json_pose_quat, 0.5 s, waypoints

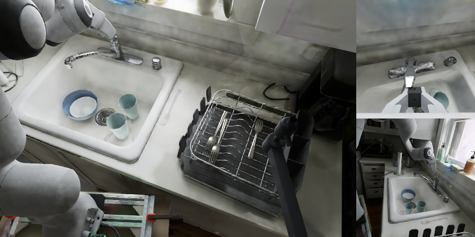R 669 3 205, 31 -20 -93, -49 -87 2, 0. Camera -113 -349 848, 51 2 -86, 4 -100 0
{"arm": {"position": [0.669, 0.003, 0.205], "rotation": [0.058, 0.951, -0.247, 0.176], "gripper": 0.000}}

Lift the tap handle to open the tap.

{"arm": {"position": [0.700, -0.006, 0.205], "rotation": [0.044, 0.954, -0.245, 0.166]}}
